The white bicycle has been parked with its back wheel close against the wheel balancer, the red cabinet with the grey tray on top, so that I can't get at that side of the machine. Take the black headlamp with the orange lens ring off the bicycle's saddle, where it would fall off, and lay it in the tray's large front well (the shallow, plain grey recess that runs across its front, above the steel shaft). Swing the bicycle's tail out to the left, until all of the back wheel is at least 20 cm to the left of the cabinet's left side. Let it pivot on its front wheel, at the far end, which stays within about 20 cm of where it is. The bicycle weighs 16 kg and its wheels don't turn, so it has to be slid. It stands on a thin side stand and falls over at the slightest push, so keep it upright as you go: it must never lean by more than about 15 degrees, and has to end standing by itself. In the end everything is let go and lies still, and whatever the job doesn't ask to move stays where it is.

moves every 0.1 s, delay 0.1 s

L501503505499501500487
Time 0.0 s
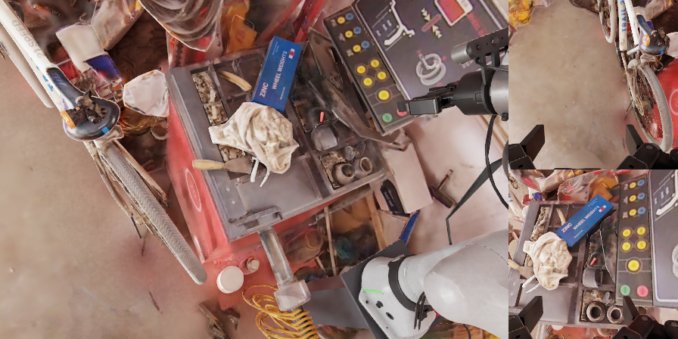C565 R616636353476588542588501547088e675590214 L422634249477587543588500547088e510589125

L501506510499503501487
L503516524498507502489
L504523538497512503500
L507534556495517503500
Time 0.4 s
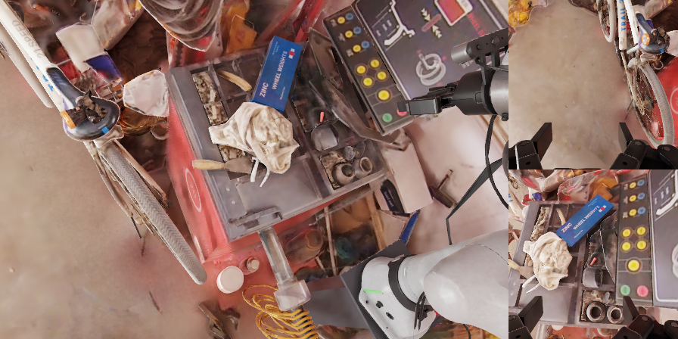C565 R616636353476588542588501547088e675590214 L422638254478587543591503542075e505584129

L508542568493521503500
L508548576491523504500
L507549580490523504500
L505548583490523504500
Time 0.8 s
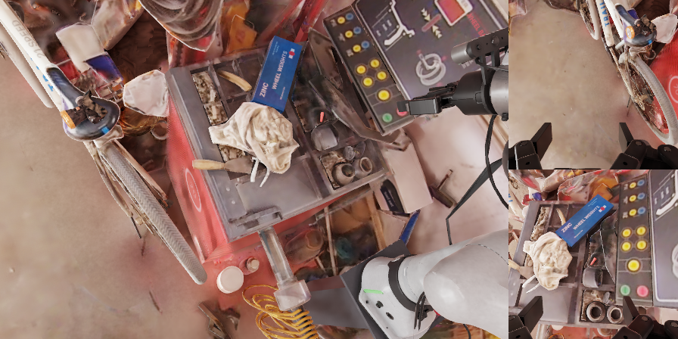C565 R616636353476588542588501547088e675590214 L426652273483589541597508521075e491571143

L503547585490524504500
L503547585491524505500
L502547586491524504500
L502548586492523504500
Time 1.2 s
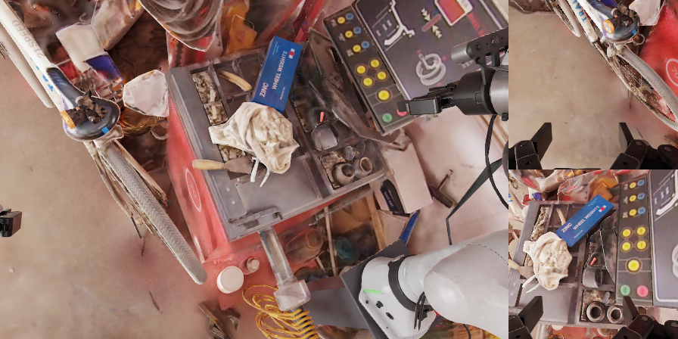C565 R616636353476588542588501547088e675590214 L428665291487592537599514499075e480563166

L502548586492523504500
L502548586492523504500
L502549587492523504500
L502549587493523504500
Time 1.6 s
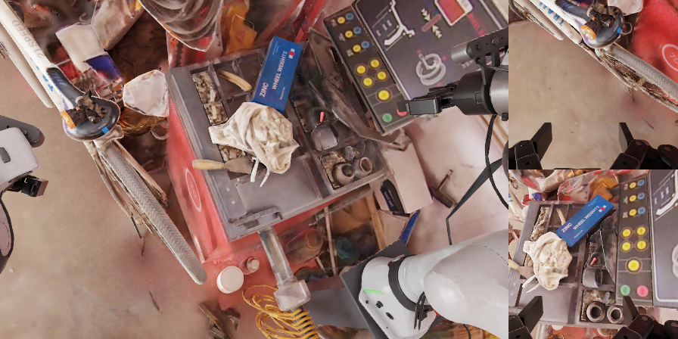C565 R616636353476588542588501547088e675590214 L429681315492595530595517473075e471565197

L503549588493523504500
L506549587493524503500
L507549586492524503500
L508547583492523502500
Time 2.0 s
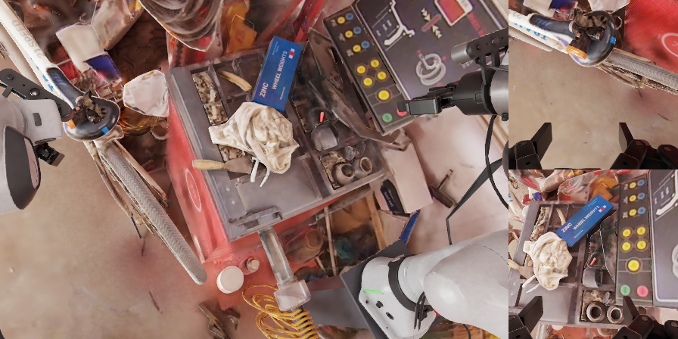C565 R616636353476588542588501547088e675590214 L430693335493596526586519453075e467574219

L506545581492522502500
L504540573493519502500
L502536566493518503500
L500529555494515503500
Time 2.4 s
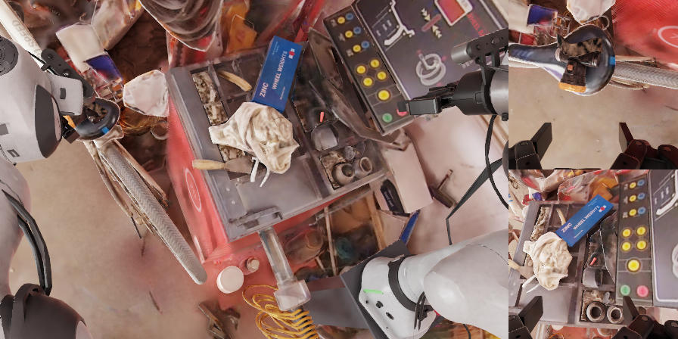C565 R616636353476588542588501547088e675590214 L433706354496598520575517436075e464589236

L499523546495513503500
L499515535497509502500
L499509526498507501500
L499503517498505501500
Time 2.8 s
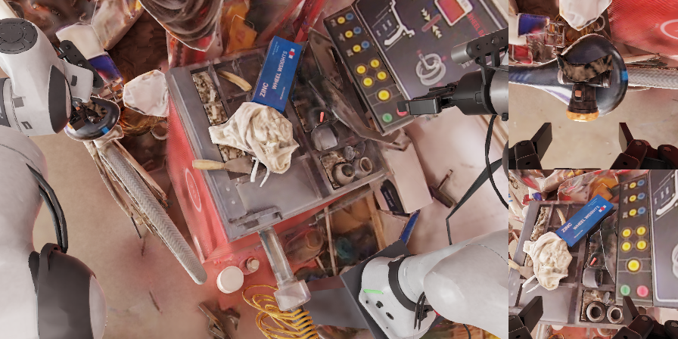C565 R616636353476588542588501547088e675590214 L433713365496598518568516429075e462601245

L499499511498504501500
L499497506498503501500
L500497504
L500498502
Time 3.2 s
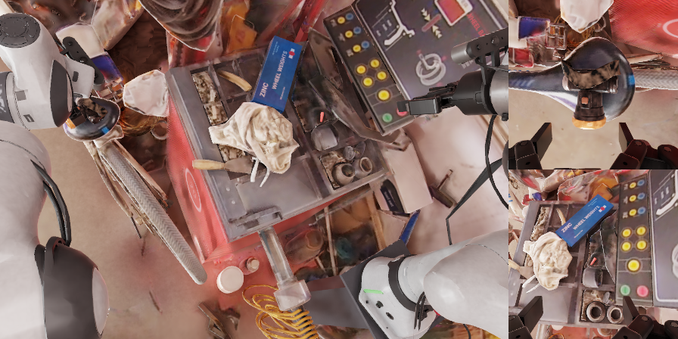C565 R616636353476588542588501547088e675590214 L432713367495598517567516428075e462604247

L501498502
L501499502
hold
hold
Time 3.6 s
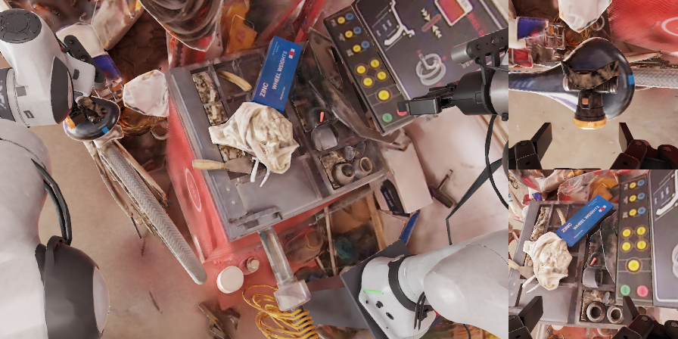C565 R616636353476588542588501547088e675590214 L433713367495599516566515426075e462604247

hold
hold
hold
hold
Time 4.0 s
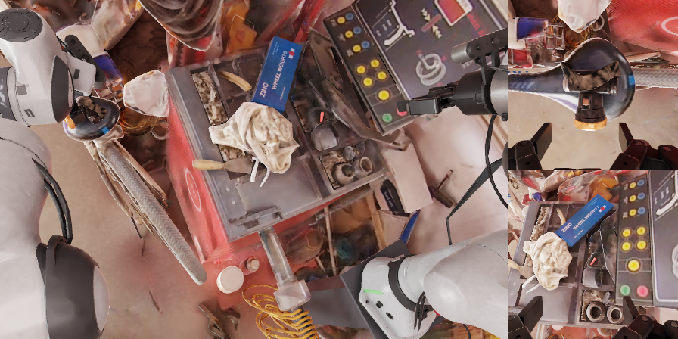C565 R616636353476588542588501547088e675590214 L433713367495599516566515426075e462605248

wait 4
L500505500
L500511501
L500523503500501500500
L500533505
L499536508
L498536511
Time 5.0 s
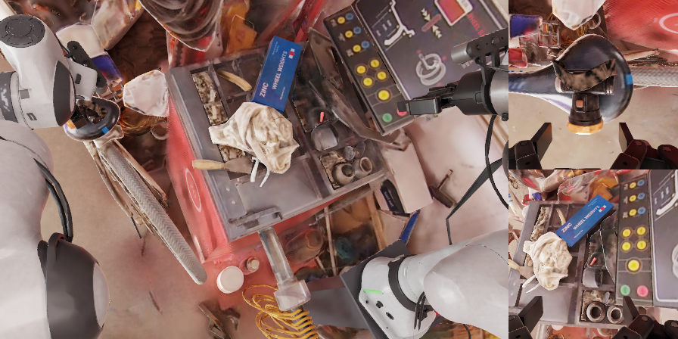C565 R616636353476588542588501547088e675590214 L433720366496599514565513425075e461608249

L498532513
L497530514503501500500
L497523513503501500500
L497518512503500500500
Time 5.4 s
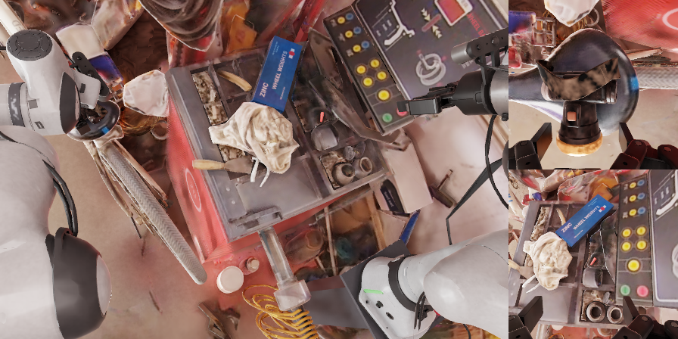C565 R616636353476588542588501547088e675590214 L433730368496599514565513425075e460615252

L498510510503500501500
L499505509503500501500
L499501508
L499500507
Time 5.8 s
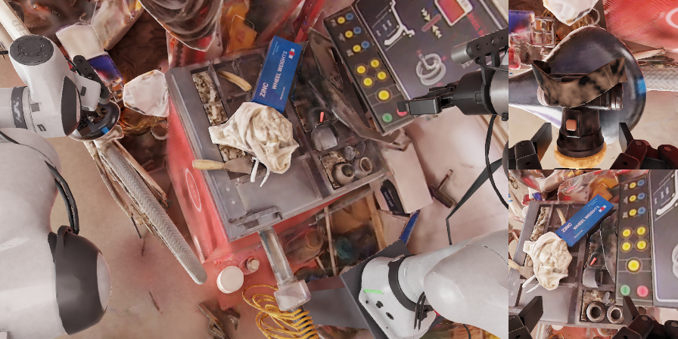C565 R616636353476588542588501547088e675590214 L433732369496599514565513425075e460617253

L500500506
L500501505
L500502504
L500502502
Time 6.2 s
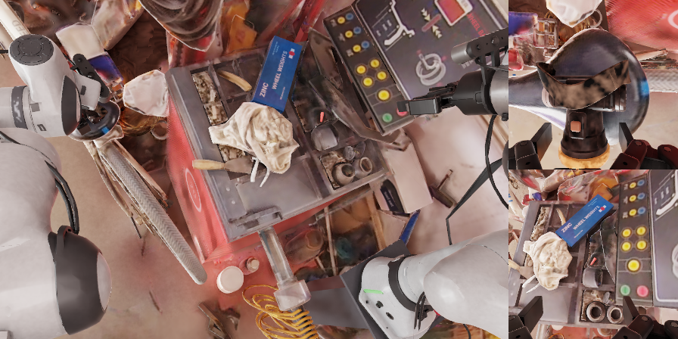C565 R616636353476588542588501547088e675590214 L432732370496599516565515425075e460618253

hold
hold
hold
hold
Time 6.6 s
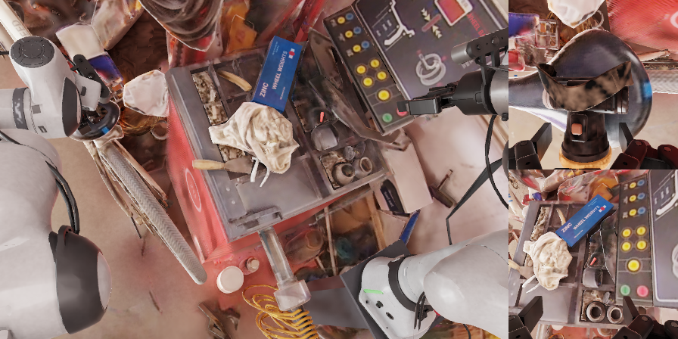C565 R616636353476588542588501547088e675590214 L432732370496599517565515425075e460618253

hold
L500499500500500500460
L500499500500500500460
L500499499500500500460
L500499499500500500460
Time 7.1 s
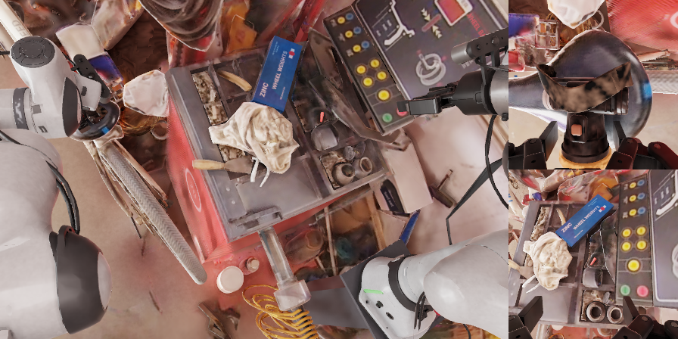C565 R616636353476588542588501547088e675590214 L432732370496599517565515425050e460618253

L500499499500500500460
L500499499500500500460
L500499499500500500460
L500499499500500500460
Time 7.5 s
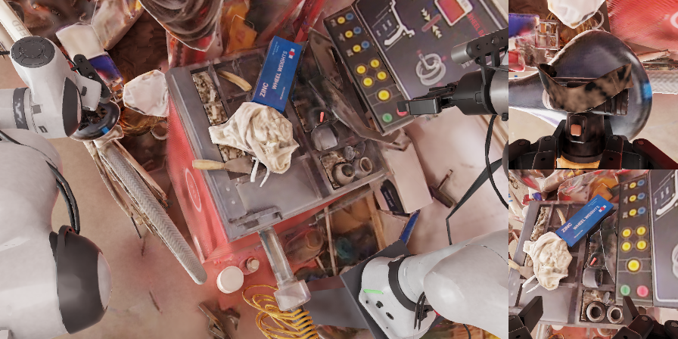C565 R616636353476588542588501547088e675590214 L432732370496599517565515425043e460618253

L500499499500500500460
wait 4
L501494498
L502488497
L505470495
L508454491
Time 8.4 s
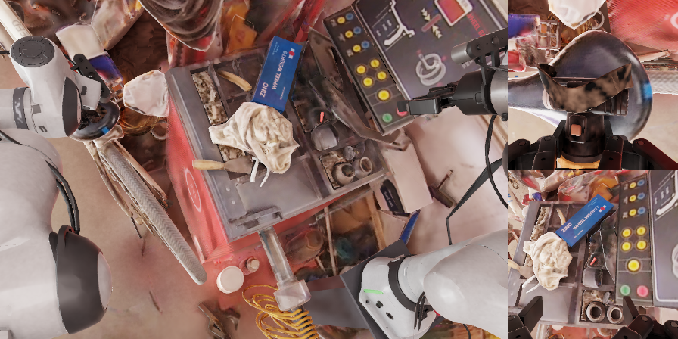C565 R616636353476588542588501547088e675590214 L432731371496598517565516425043e460616252

L518436485
L527425477
L548437468497501499490
L566453462497503499490
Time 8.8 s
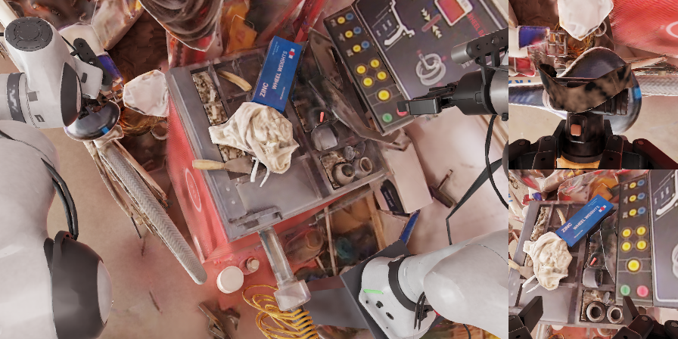C565 R616636353476588542588501547088e675590214 L438712371496598520563518425043e464605248

L580473458497504499490
L585487457497504500490
L585493460499504500490
L582493463500504500490
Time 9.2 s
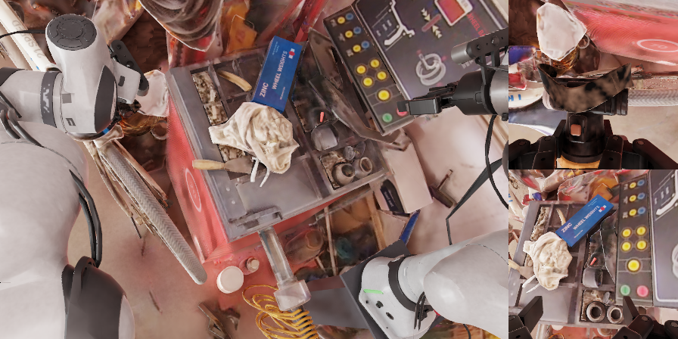C565 R616636353476588542588501547088e675590214 L464706362497598518558516420043e472593241

L579492465501504500490
L577490466501503500490
L577488467501503500490
L577488469502503501490
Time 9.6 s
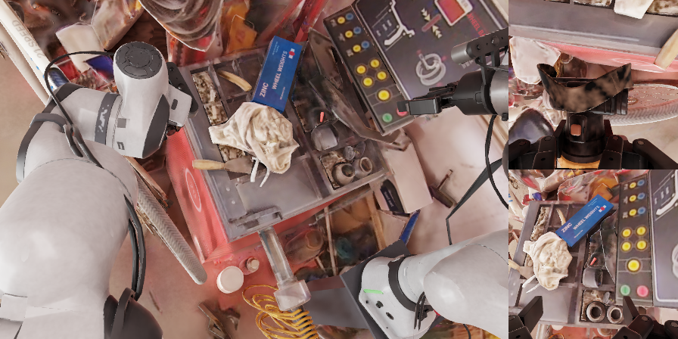C565 R616636353476588542588501547088e675590214 L490705354499598518553516417043e480587236

L577488470502504501490
L578489471502504500490
L577489472502504500490
L577489473502503500490
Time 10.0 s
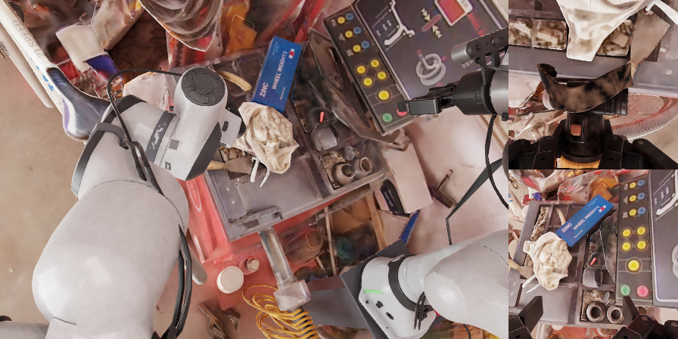C565 R616636353476588542588501547088e675590214 L515704346500598520548517414043e488583232

L576489475502503500490
L577489476502503500490
L577489476502503500490
L577489477501503500490
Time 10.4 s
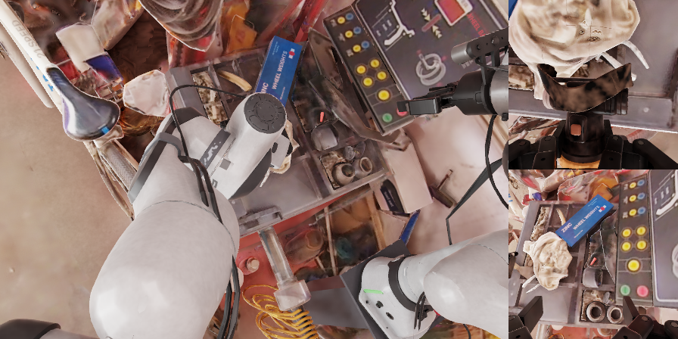C565 R616636353476588542588501547088e675590214 L540702338501598521542519411043e495582229

L575492480501504500490
L574496483501504501490
L562512490
L553529496500501501490
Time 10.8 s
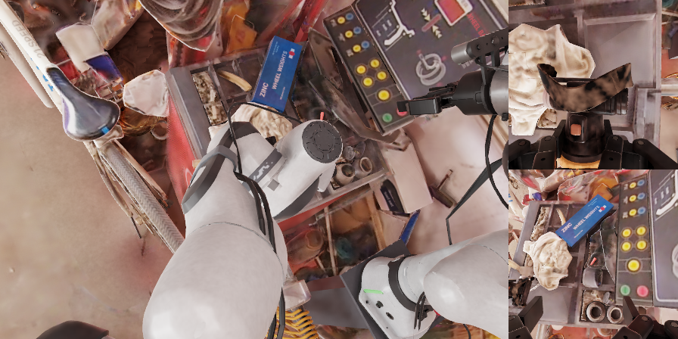C565 R616636353476588542588501547088e675590214 L563701330503597523536520409043e502584228

L539546503
L529556510
L522554514
L519549516
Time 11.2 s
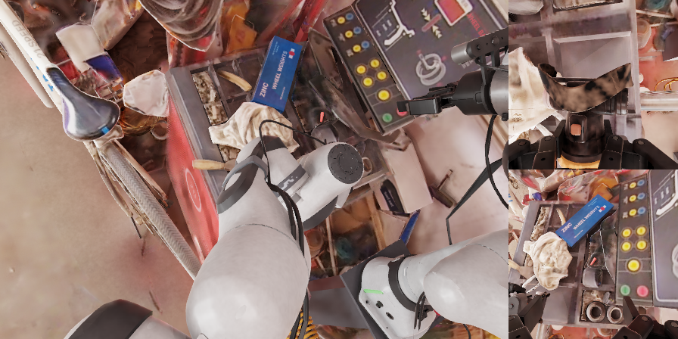C565 R616636353476588542588501547088e675590214 L573714327502598521535519408043e508591232

L515538516
L513529515
L510522514
L508519514
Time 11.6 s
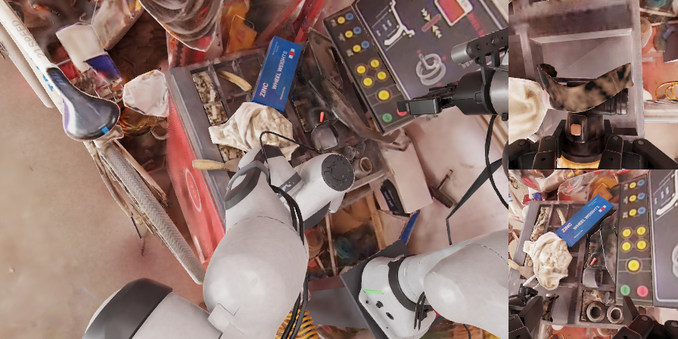C565 R616636353476588542588501547088e675590214 L575726328502598521535519408043e512598236

L506519513
L505520512
L505519511
L505516510
